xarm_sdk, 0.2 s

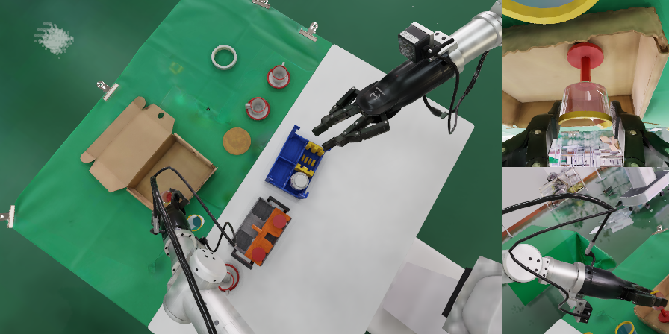R 351 -116 383, 38 85 -36, 70 -52 -48, 36. L 640 207 78, 62 -18 -76, 28 96 0, 47. Camera 402 84 886, 8 -13 -99, -83 -55 0
right.set_servo_cartesian([351.3, -115.9, 383.4, -127.1, -52.8, 6.8])
right.set_gripper_position(256)
left.set_servo_cartesian([640.0, 207.0, 78.3, -179.8, 40.3, 164.0])
left.set_gripper_position(336)

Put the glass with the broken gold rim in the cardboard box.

right.set_servo_cartesian([351.5, -116.0, 383.4, -127.0, -52.8, 6.8])
left.set_servo_cartesian([639.6, 207.7, 77.6, -179.7, 40.5, 164.2])
left.set_gripper_position(231)
